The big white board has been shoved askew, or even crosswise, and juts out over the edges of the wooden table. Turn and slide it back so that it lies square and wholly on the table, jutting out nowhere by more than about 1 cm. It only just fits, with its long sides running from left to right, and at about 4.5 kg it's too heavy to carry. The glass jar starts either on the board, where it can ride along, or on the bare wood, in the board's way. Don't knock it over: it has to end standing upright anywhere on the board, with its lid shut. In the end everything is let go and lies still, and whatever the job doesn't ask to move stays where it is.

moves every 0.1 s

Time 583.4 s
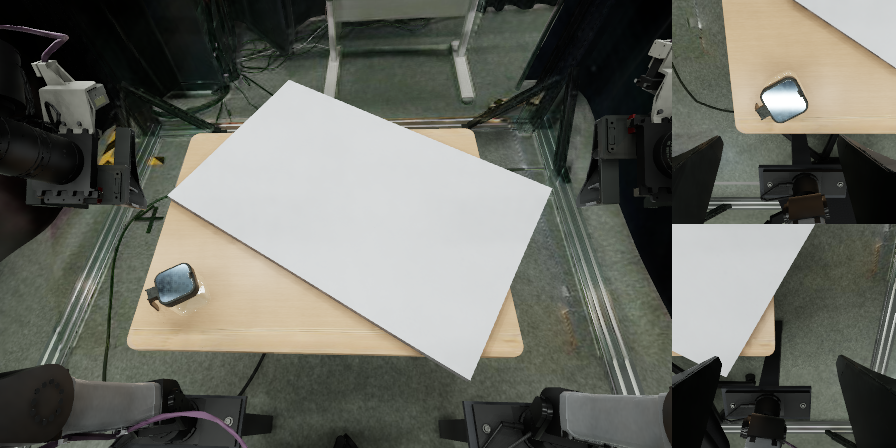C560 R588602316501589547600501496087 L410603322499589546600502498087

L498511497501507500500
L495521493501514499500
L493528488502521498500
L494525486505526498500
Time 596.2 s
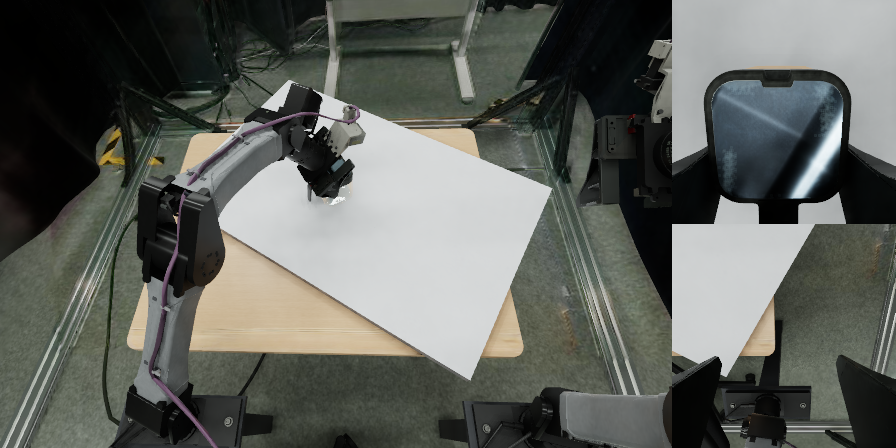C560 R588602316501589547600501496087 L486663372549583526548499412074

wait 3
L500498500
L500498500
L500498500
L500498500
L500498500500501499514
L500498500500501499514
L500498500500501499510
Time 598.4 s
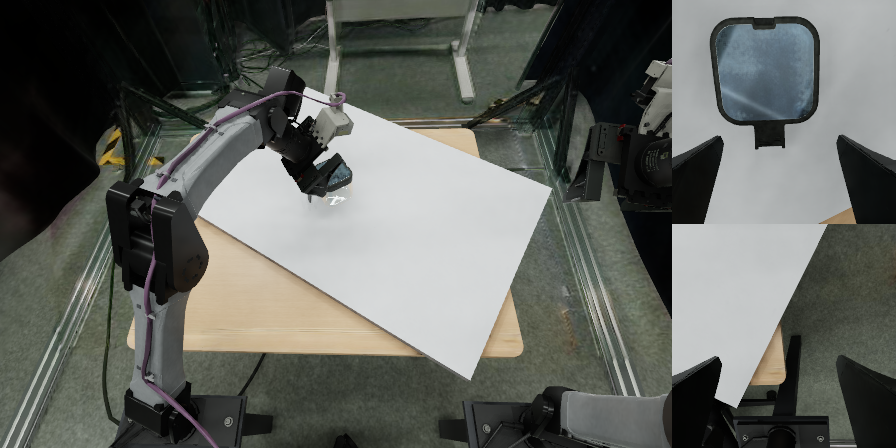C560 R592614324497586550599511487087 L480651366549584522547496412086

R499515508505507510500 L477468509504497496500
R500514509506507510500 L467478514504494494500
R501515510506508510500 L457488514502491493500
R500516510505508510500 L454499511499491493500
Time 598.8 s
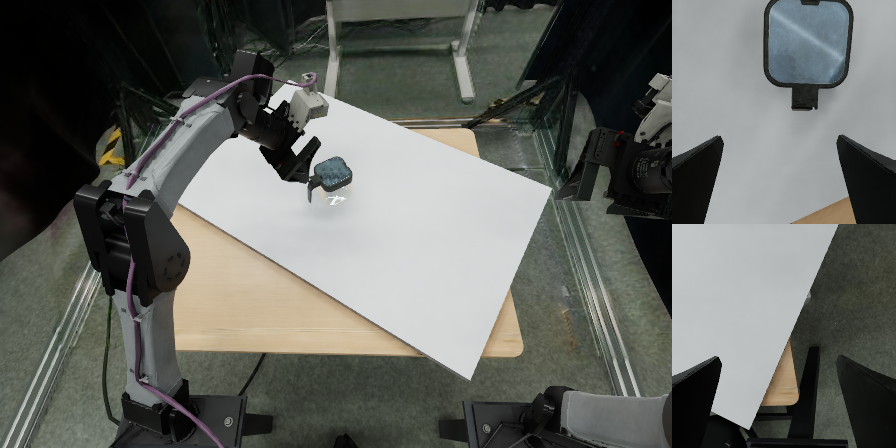C560 R593622329493583555596521480087 L469643370552581529553496415086

R500516510505507510500 L458507508498492492500
R501517510505507510500 L460509508497493492500
R500512507503506508500 L472505504498495494500
R499513507502506508500 L472503505499495494500
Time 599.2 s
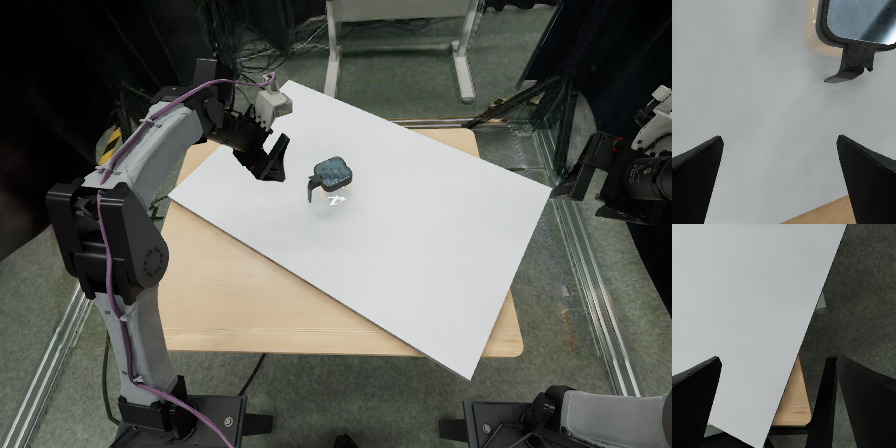C560 R594627332491581559593528475087 L457647373554578532560491420086

R501516511503506509500 L469505506499495493500
R503522511503507510500 L462505508499493492500
R501520507501505509500 L468503507499494494500
R500520507500505509500 L470505505499495494500
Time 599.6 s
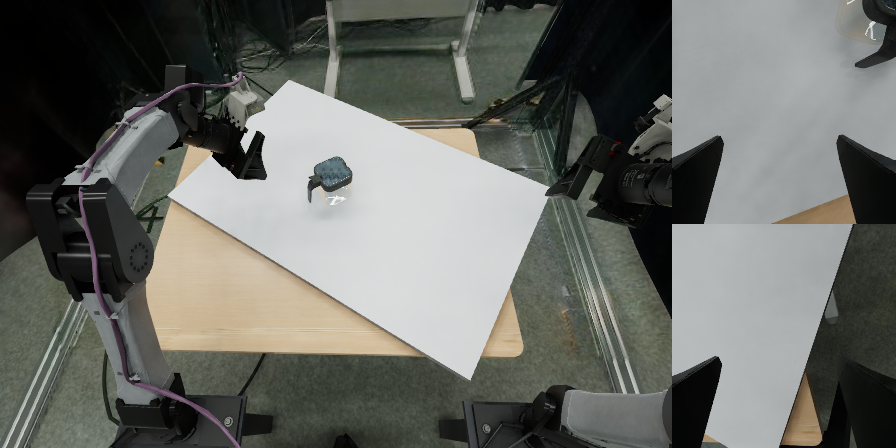C560 R596633336490577563589535471087 L445649375556574536566486426086

R501519511502506509500 L469508506499495493500
R503523512502507510500 L464512508498494492500
R501520507501506509500 L469512506497495494500
R501520507501506509500 L469516507496495493500
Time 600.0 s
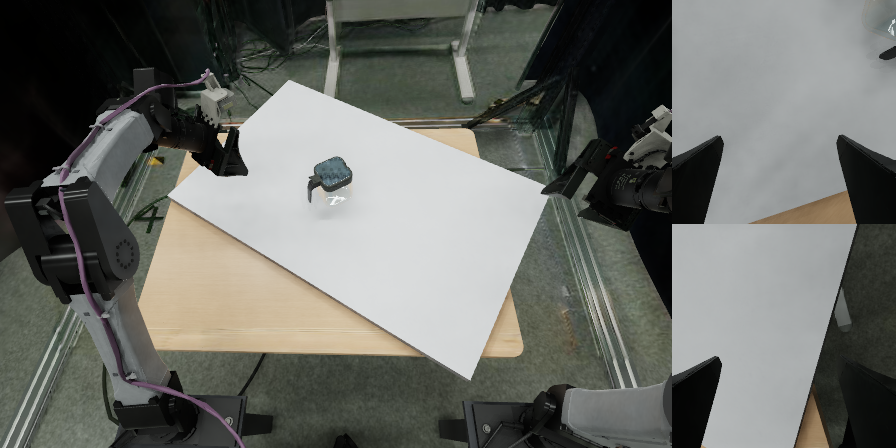C560 R597638340489574566585542468087 L434648377558570541570483431086

R502519510502506509500 L469521509496495493500
R503523511502507511500 L463524512496494492500
R500520507500505510500 L469519511497494494500
R500520506500505510500 L469515513498494493500
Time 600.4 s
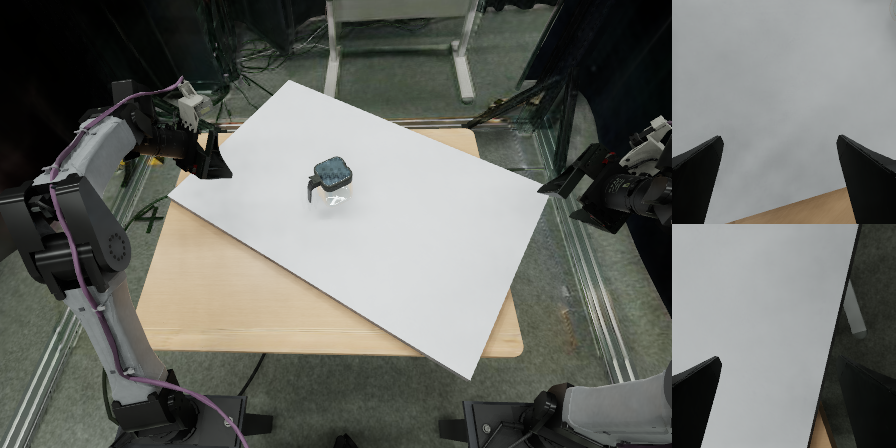C560 R599644344487572569580549464087 L423653379560568543573475437086

R501519509502506509500 L468514515499494493500
R503523510502507510500 L462516516498493491500
R500520505500506509500 L468517511497494493500
R500519505500505510500 L469517509496494493500
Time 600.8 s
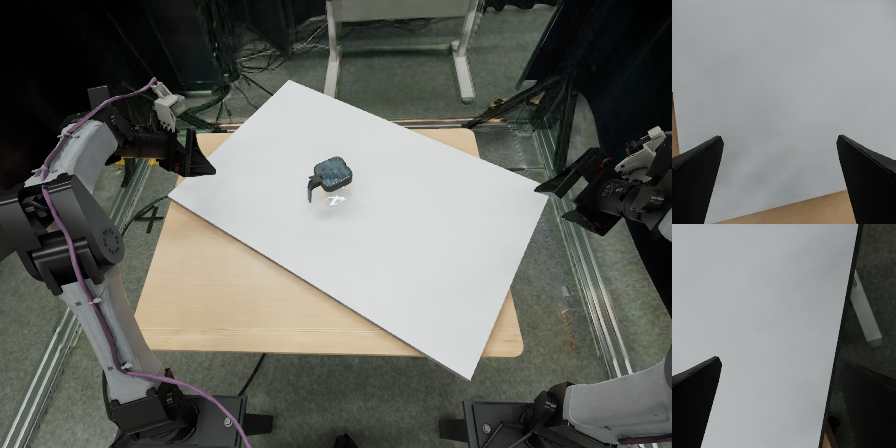C560 R600649347487569571575554462087 L413654382560564548576472441086

R501517507501505509500 L473515509496495493500
R502517507501505509500 L473515511497495492500
R500518505500505508500 L473517509497494493500
R500514503500504507500 L479516506496495494500
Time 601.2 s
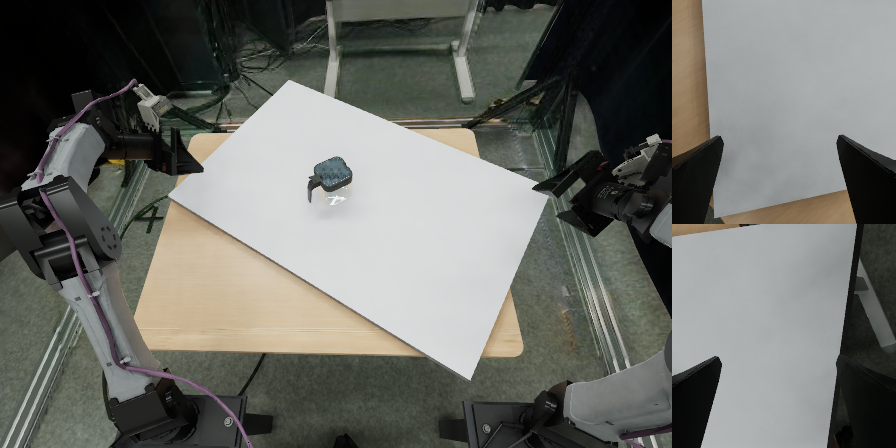C560 R601653350486566574570559460087 L404656385561561550577468445086

R500512502500503506500 L484514504496496494500
R500511502500503506500 L487513505497497495500
R500510502500503505500 L488513504497497495500
R499510501500502505500 L488514503496497495500
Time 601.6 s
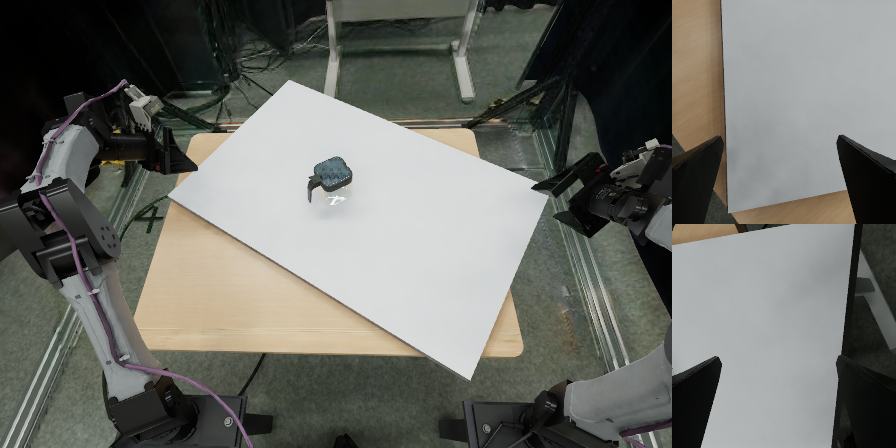C560 R601655352486565575567562459087 L400657386561559552578466447086

R500509501500502504500 L488514502496497495500
R500510501500502504500 L488515502496497496500
R500510501500502504500 L488515502496497496500
R499509500499502504500 L491514502496497496500
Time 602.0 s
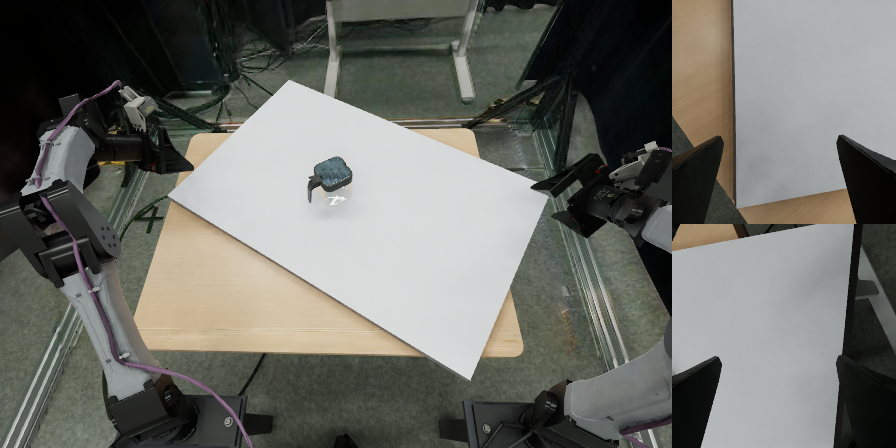C560 R602657353486564576565564459087 L397658387562558553578464449086

R499507498499502504500 L494513501497497496500
R499505498499501503500 L496513500497498497500
R499505498 L497513499497498497500
R499505499 L497513498496499497500
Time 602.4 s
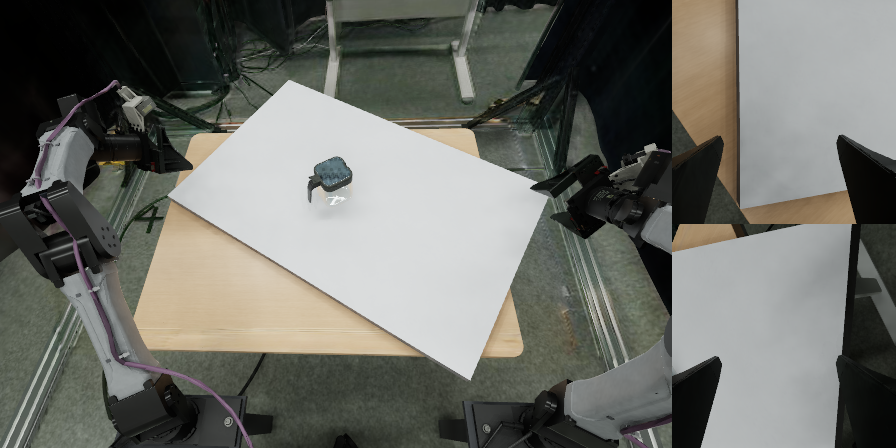C560 R602657352486564576564565458087 L396658387562558554578464449086

R499504499 L497514498496499497500
R499503499 L497513498496499498500
L497509500
L499501501
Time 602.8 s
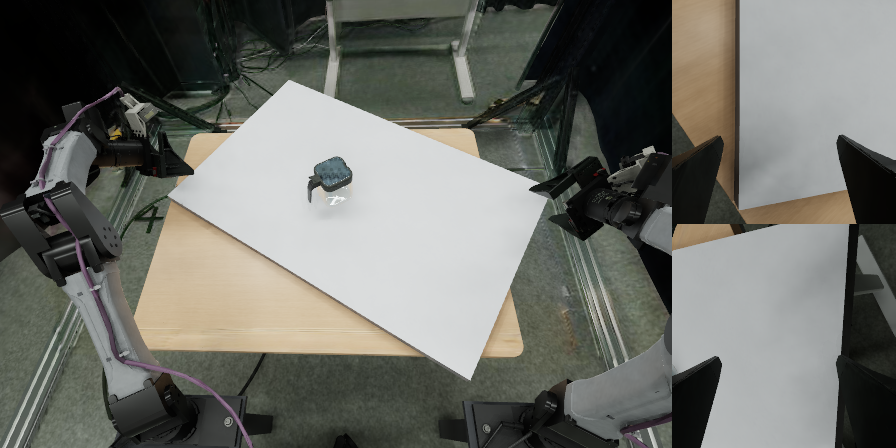C560 R601658352485564575563565457087 L396662386563558552578459452086

L499497502
L499497501
hold
hold
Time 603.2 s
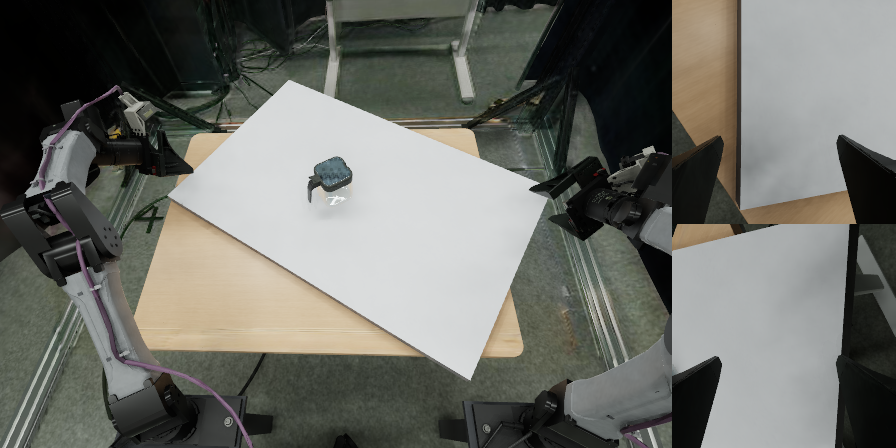C560 R601658352485564575562565457087 L396661387562558552578460452086

hold
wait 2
R503507498 L501511499499499497500
R506513496501499500500 L502521498498498494500
R504521496 L503527496497498491500
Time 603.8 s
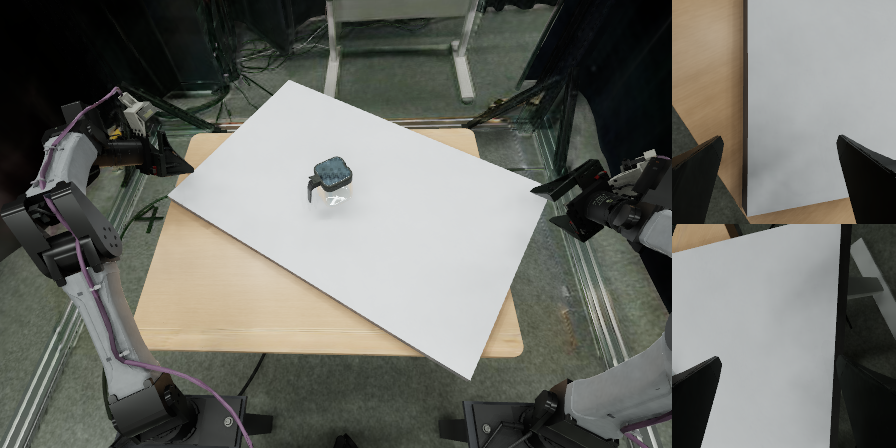C560 R603661352485563576562566457087 L395663388563556554578460451086

R501524497 L505529493495498489500
R498524498 L505527494496498488500
R498524498 L507527494495498487500
R492516502 L515514493496500491500
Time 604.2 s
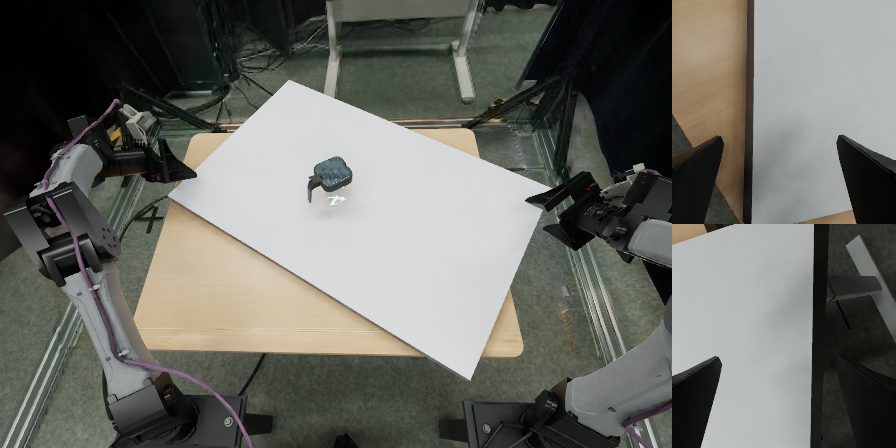C560 R603669351485563576561567457087 L395669388566551555575453454086

R485508506 L524501492498502495500
R486501508 L524496491499502497500
R486499510 L521489492
R489500507500499500500 L521486492500502498500
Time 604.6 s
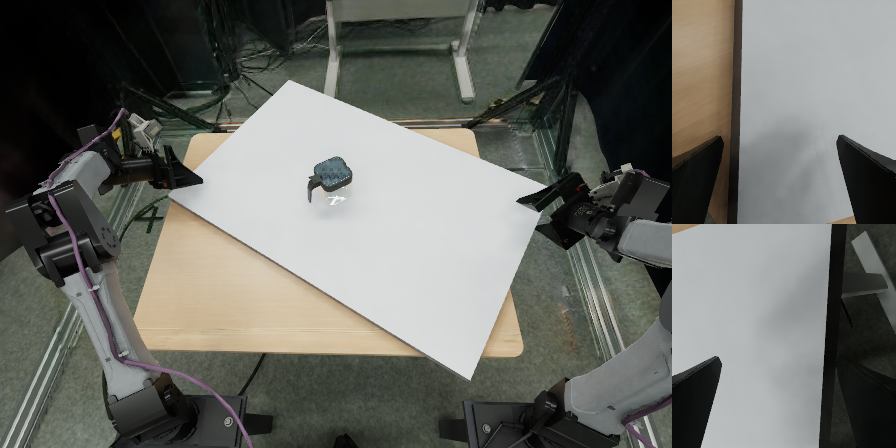C560 R599670353483563576562567459087 L399672386568550554573449455086

R490499507500498500500 L520486493500503497500
R487494507501496501500 L521488492499503496500
R483489509502495502500 L524489490498504494500
R480485512504493503500 L527490487497505492500
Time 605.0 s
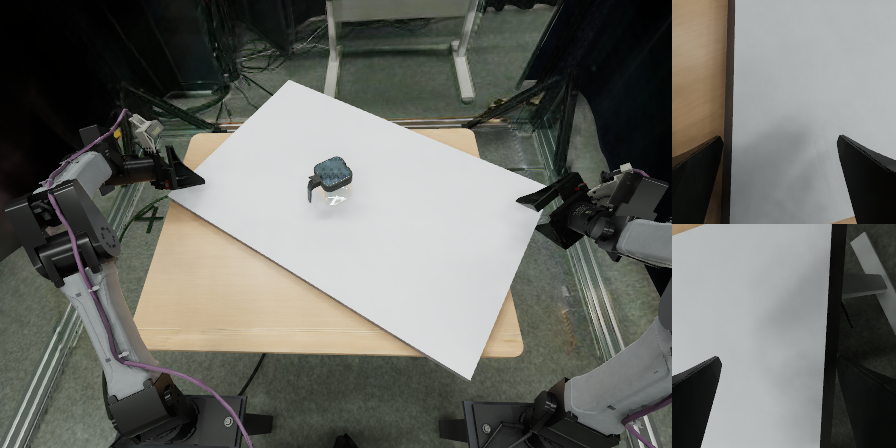C560 R599670353483563576562567459087 L399672386568550554573449455087

R477480514505491504500 L529491485496505490500
R476478516506490504500 L530492485496505489500
R475476517507489504500 L531492483495505488500
R476476518507489504500 L531492481494505488500
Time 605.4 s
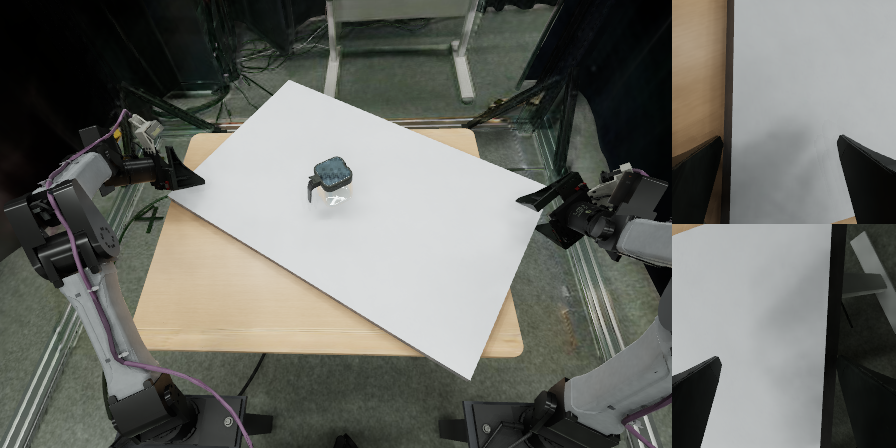C560 R599670353483563576562567458087 L399672386568549554573450454087

R476476520507488504500 L531492478493505489500
R476476522508487504500 L530493474492504489500
R476476524509487504500 L530492471492503489500
R475476525509486505500 L530493468491502489500
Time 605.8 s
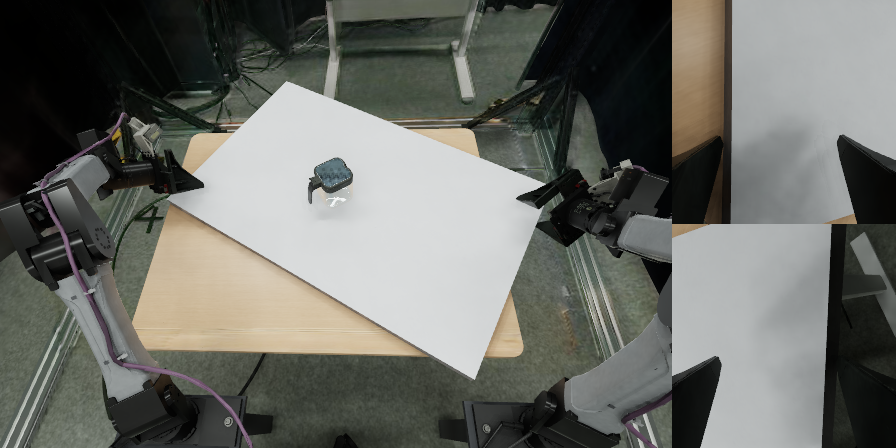C560 R600670354483563576562566459088 L399672383568550554573450454087

R475477527509485505500 L530493466490502489500
R474477528509484505500 L530493463489501489500
R473478528509483505500 L530493460489500489500
R472478530510483505500 L529494456489499489500
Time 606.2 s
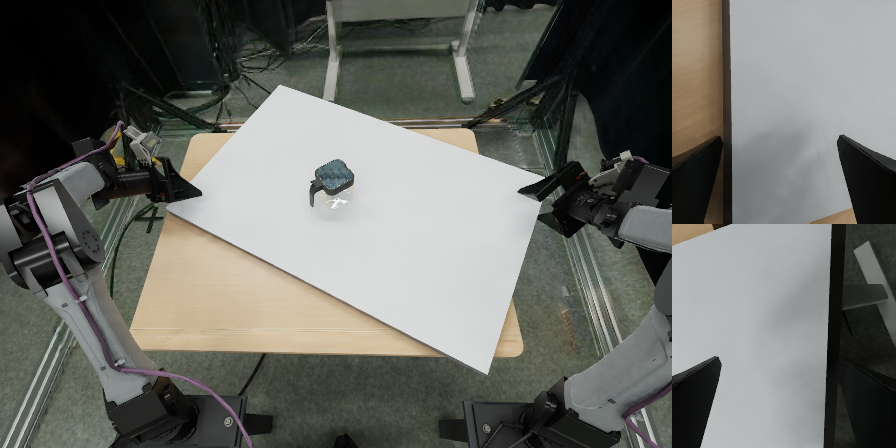C560 R601669360480561577564567463088 L399672375566552555575449458087

R471479530509482505500 L529494453488498489500
R470480531509482506500 L529494450487498489500
R469480532509481506500 L528495449486497489500
R468480531509481506500 L529495449486497489500
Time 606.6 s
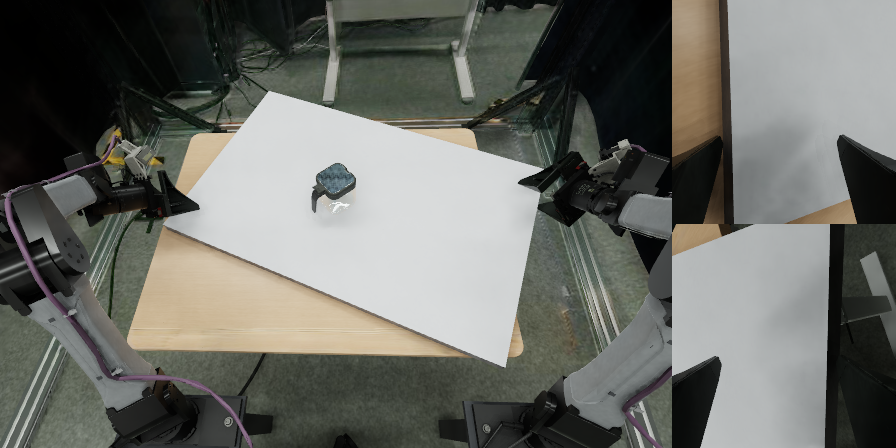C560 R603669366476559577566568468088 L399672364563555555577447465087

R466480531509481506500 L530495449487497489500
R465480530509481506500 L530495450487497489500
R463482529508481506500 L531495450488497489500
R461482529508481506500 L531495451488497489500
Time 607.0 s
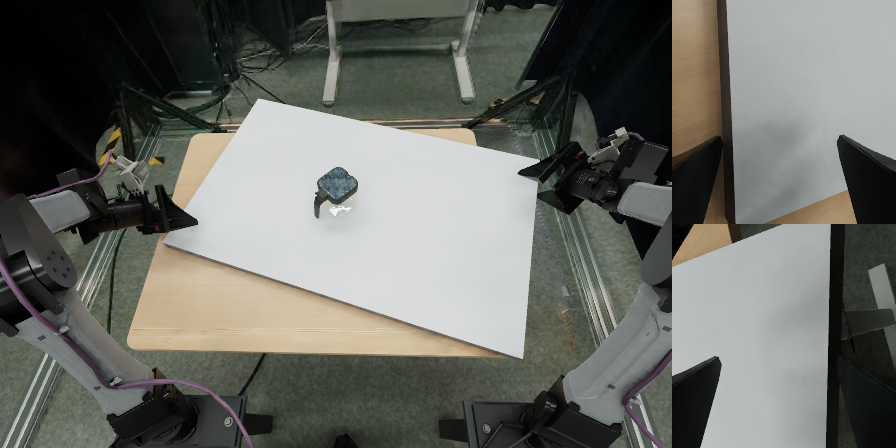C560 R604668373472556578568569475088 L401672353560558555579445472087

R460483528507481506500 L532496451488497489500
R459483527507481506500 L533495452488496488500
R458483527507480507500 L534495453489496488500
R456484526507480507500 L535496452488496487500
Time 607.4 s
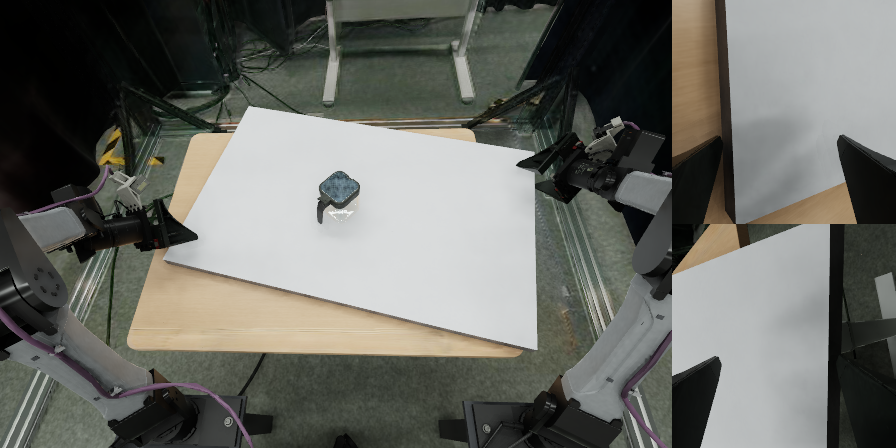C560 R605668380467554578569570481088 L403671342557561555580444480087

R455484526507480507500 L536496453488497487500
R453484525507481507500 L537496453488497486500
R452485524507481507500 L538496452489497486500
R451485523506480508500 L539496452489497485500
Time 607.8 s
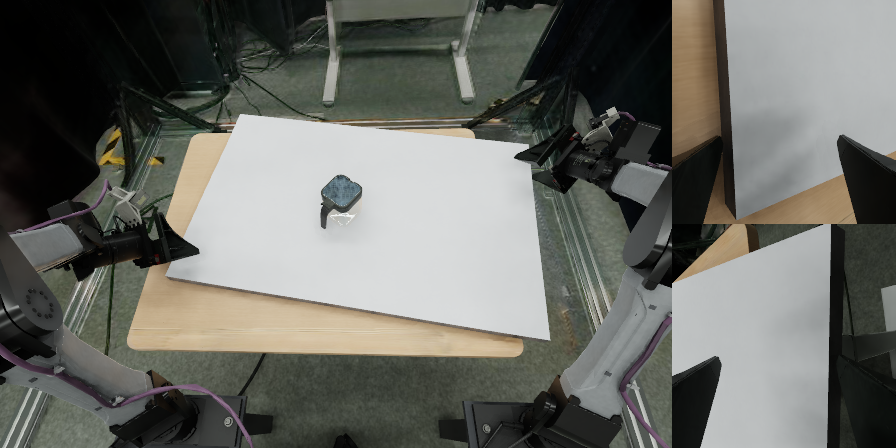C560 R605668386463551578569571487088 L406671332554564554581443487087

R450486523505480508500 L540496452489497485500
R448486523506480508500 L541496453489497484500
R448487522506480508500 L541496452489496484500
R447487521505480508500 L542497452489496484500
